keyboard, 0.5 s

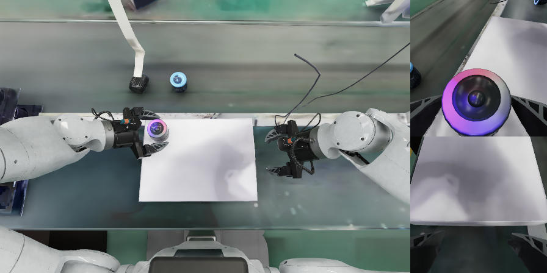R 188 690 139, -53 85 0, 1 0 100, 78. L -132 712 217, 72 64 26, 34 1 -94, 78. Camera 847, 0 96 27, 100 0 0

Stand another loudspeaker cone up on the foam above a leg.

L> a23 r79 s9
